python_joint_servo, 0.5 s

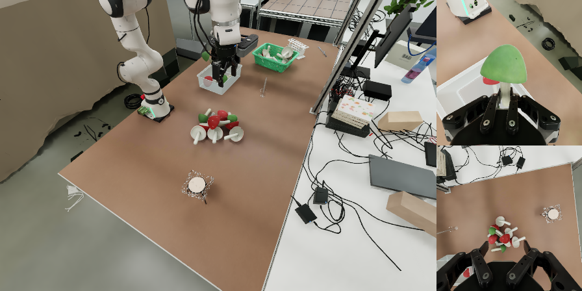R joints -12 0 6 -95 1 98 3, 566 -574 456, 5 2 -100, -15 -99 -3, 88. L joints -55 9 -12 -130 -35 134 90, 143 0 162, -36 -22 -90, -73 67 13, 24. Camera 851 -1144 874, -31 51 -80, 87 48 -2
right.servo_j([-0.206, 0.001, 0.104, -1.665, 0.025, 1.703, 0.052])
right.gripper.move(0.088)
left.servo_j([-0.957, 0.149, -0.211, -2.261, -0.619, 2.345, 1.575])
left.gripper.move(0.024)

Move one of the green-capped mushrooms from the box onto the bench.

left.servo_j([-0.963, 0.130, -0.198, -2.272, -0.583, 2.314, 1.530])
left.gripper.move(0.000)
